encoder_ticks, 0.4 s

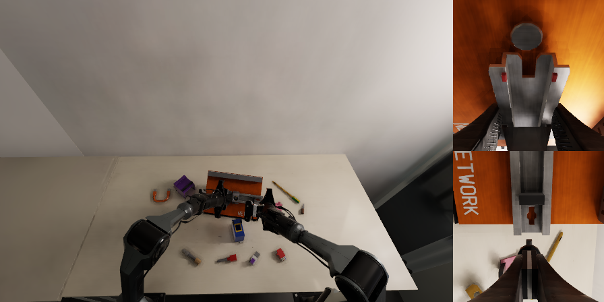R joints 41 92 -52 -49 36 -9, 349 -153 137, 64 -8 -77, 76 -11 64, 11. L joints -29 115 -66 -94 15 -14, 413 5 91, 50 -57 -65, 75 -10 66, 44. Camera -52 34 926, 67 -2 -74, -1 -100 2
2509,3091,1454,1490,2458,1949,11,1715,3352,1298,980,2218,1888,44

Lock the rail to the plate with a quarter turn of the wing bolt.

2509,3091,1454,1490,2458,1949,0,1721,3358,1298,972,2223,1902,0
